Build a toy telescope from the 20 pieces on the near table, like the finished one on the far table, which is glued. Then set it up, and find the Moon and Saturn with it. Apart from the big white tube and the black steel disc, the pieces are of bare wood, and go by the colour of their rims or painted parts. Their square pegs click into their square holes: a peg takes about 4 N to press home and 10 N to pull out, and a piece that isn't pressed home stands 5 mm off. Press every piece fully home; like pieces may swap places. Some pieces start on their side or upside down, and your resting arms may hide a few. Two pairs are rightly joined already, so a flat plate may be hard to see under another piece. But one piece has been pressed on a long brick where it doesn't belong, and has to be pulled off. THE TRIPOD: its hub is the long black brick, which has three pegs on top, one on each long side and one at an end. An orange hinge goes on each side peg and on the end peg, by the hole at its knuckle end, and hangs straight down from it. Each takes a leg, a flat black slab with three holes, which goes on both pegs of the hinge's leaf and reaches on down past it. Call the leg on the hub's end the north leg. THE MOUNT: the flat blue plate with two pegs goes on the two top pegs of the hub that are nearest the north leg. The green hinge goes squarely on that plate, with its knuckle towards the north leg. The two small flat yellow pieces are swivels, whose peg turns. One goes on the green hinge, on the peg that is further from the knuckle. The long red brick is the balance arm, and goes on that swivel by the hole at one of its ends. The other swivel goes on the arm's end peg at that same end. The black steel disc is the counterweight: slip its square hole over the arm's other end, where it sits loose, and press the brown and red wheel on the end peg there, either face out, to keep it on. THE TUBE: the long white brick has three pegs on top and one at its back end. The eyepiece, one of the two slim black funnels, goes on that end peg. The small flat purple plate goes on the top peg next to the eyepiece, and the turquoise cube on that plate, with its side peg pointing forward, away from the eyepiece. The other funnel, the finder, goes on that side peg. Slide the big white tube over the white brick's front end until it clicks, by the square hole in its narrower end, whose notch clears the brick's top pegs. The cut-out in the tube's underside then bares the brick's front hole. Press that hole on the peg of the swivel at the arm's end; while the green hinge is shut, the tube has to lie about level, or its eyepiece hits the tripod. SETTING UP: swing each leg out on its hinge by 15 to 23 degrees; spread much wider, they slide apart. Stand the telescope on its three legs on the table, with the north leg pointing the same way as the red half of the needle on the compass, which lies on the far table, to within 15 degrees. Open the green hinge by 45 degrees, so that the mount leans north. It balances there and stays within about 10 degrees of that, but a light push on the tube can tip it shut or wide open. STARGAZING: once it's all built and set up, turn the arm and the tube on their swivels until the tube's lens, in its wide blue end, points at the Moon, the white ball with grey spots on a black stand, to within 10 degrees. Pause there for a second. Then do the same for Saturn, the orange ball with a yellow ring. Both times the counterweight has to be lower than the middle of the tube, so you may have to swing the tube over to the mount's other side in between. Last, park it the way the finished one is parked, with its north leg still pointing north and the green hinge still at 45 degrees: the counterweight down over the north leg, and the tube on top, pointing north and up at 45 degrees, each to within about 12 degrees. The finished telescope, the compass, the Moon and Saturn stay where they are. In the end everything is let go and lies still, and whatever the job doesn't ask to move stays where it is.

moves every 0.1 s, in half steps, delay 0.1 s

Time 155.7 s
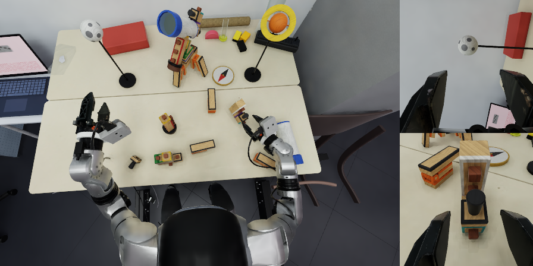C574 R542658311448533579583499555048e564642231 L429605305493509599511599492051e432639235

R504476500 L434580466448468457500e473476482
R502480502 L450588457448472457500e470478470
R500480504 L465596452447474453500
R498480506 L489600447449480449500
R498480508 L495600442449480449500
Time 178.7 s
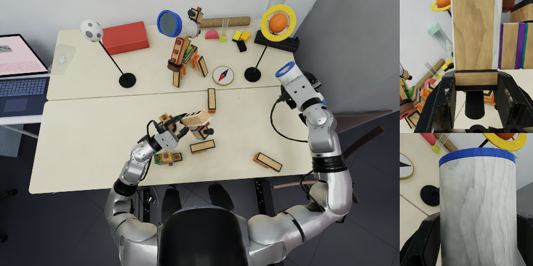C574 R566616331484531594564431533060e574608244 L489627301577501564555550433031e434642234

R418372497552466459490 L500482500499496488490
R415378485551466457490 L502486500497496488490
R413382477551464457490 L502488498497498488490
R412392467551466455490 L502490498499498488490
R408400459551466455490 L500490498499496488490
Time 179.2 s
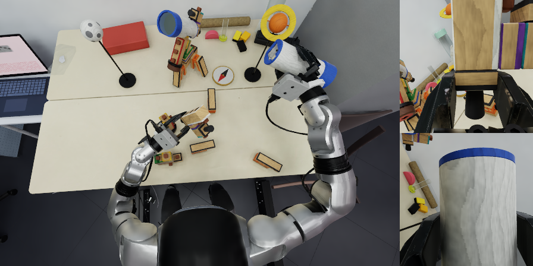C574 R549591329464504593533407516060e573605245 L489624301575495566561544434031e436644234

R409412449549468453490 L502492498499496488490
R409420443549468453490 L502492498499496488490
R412434437547470451490 L502496498497496488490
R412442435547472451490 L502498498497498488490
R416456431545474449490 L502500498499498488490
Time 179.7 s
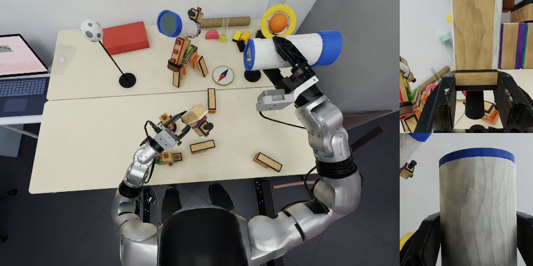C574 R529574318441490580497401486060e572601245 L489622301573489568566537435031e438646233

R420466429545474449490 L502500498499498488490
R428482430543476446490 L502502498499496488490
R432490430543478446490 L502506498499496488490
R440502434541480444490 L504508496499498488490
R444508437541482444490 L504508496499498490490
